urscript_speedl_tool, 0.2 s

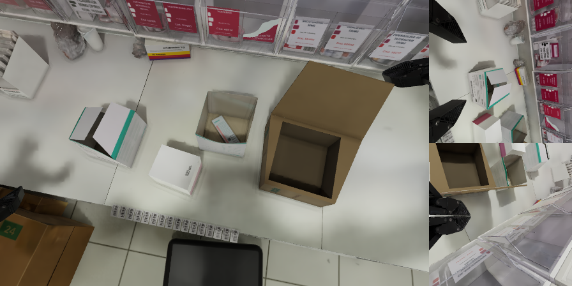R 380 452 318, -54 77 36, 55 0 84, 0. L -440 504 113, 35 58 73, 89 2 -45, 103. Camera 704, -1 94 34, 100 1 0

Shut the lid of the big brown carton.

speedl(in_tool([0.009, -0.121, 0.056, 0.00, -0.01, 0.01]), a=5) # right
rq_move(255) # right
speedl(in_tool([0.000, 0.000, 0.000, 0.00, 0.00, 0.00]), a=5) # left
rq_move(0) # left
